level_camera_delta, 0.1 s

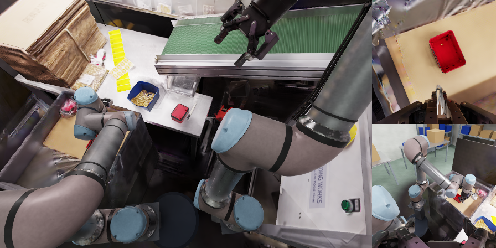R 95 353 372, -63 71 -33, -47 0 89, 88. L -418 884 420, -9 100 5, -75 -10 65, 12. Camera 998, -2 90 44, 100 2 0

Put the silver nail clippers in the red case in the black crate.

R500500500500500500500 L417534449503454503488
